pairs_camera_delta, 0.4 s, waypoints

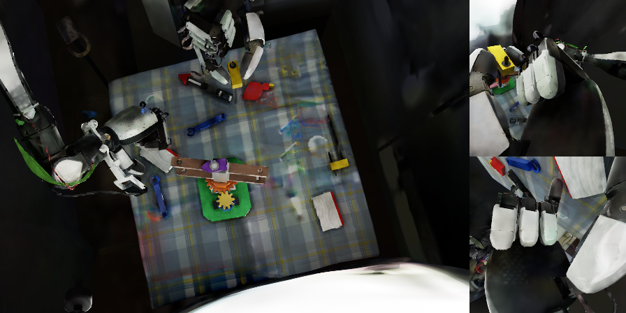R -175 -10 1106, 0 18 98, -58 80 -15, 62, tips 36 121 74, 39 33 81, 22 77 8, 37 76 -6, 51 75 -20. L 1 -128 804, 21 92 33, -97 24 -4, 14, tips 45 -88 66, 42 -46 68, 27 -70 9, 41 -69 -5, 55 -66 -17. Camera 1104, 0 -20 -98

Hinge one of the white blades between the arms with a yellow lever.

R: position x=+2 y=+1 z=+9 rotation rx=-0.1 ry=+0.2 rz=+0.2 grip=+6 thumb thumb_x=+0 thumb_y=+0 thumb_z=+0 index index_x=+0 index_y=+0 index_z=+0 | L: position x=+0 y=+0 z=+0 grip=-14 thumb thumb_x=+0 thumb_y=+0 thumb_z=+0 index index_x=+0 index_y=+1 index_z=+0
